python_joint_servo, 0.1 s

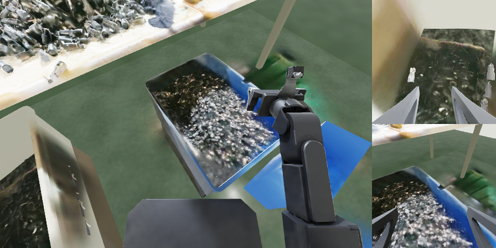R joints 2 5 -1 -112 -6 -1 43, 557 -220 -7, 93 3 -38, 2 -100 -3, 99. L joints -34 -37 39 70 53 4 -36, 219 712 -178, 37 43 -82, 77 -64 0, 45. Torso joints 140. Base. Camera 220 24 381, 50 0 -87, 0 -100 -1
right.servo_j([0.027, 0.084, -0.010, -1.956, -0.112, -0.016, 0.743])
right.gripper.move(0.099)
left.servo_j([-0.587, -0.650, 0.686, 1.220, 0.929, 0.063, -0.627])
left.gripper.move(0.045)
torso.move(0.140)
base.move(0.000, 0.000, 0.000)

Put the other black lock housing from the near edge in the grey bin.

right.gripper.move(0.100)
left.servo_j([-0.584, -0.654, 0.690, 1.214, 0.929, 0.063, -0.627])
left.gripper.move(0.046)
